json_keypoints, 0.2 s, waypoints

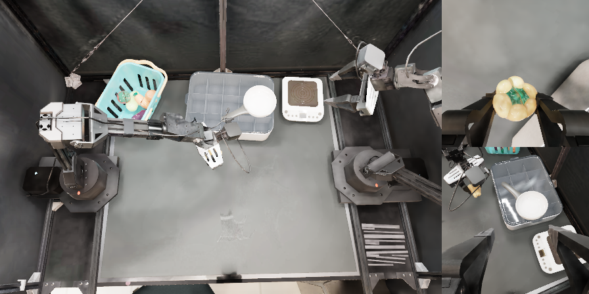R 138 -270 371, 27 74 -62, 95 -32 3, 71. L 73 48 73, 5 -15 -99, 92 40 -1, 50. Camera -271 22 1069, 35 -1 -94, -3 -100 0
{"right": {"points": [106.3, -358.5, 445.8, 95.3, -255.4, 370.1, 181.5, -284.6, 372.6]}, "left": {"points": [66.9, 66.0, 191.8, 105.1, 61.6, 72.9, 41.2, 33.8, 73.8]}}

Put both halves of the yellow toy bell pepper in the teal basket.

{"right": {"points": [106.2, -358.4, 445.7, 95.4, -255.3, 370.0, 181.5, -284.6, 372.5]}, "left": {"points": [79.8, 89.5, 224.7, 115.3, 87.3, 105.5, 57.0, 57.8, 106.6]}}
